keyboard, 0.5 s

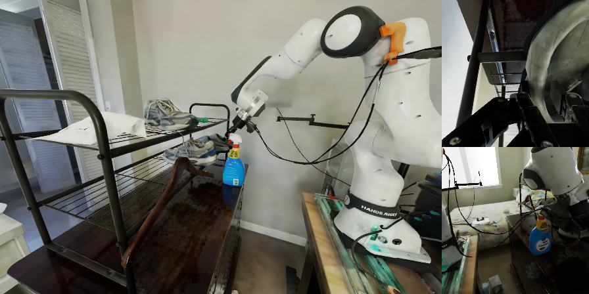R 36 204 897, -56 80 20, -35 -1 -94, 30. Camera 405, 1 28 96, 100 -4 0

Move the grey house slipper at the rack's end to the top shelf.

> x30
